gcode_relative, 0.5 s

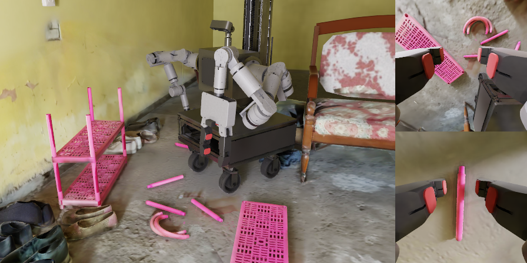R -106 -483 31, -11 24 -97, 89 45 0, 96. L 394 415 402, 4 -5 -100, -1 -100 5, 106. Camera 1239 1547 1042, -52 -78 -34, -83 56 0

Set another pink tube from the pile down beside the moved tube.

T1 G91 G1 X0.2 Y-2.6 Z32.9 A-0.1 B0.1 C0.5 S105.6
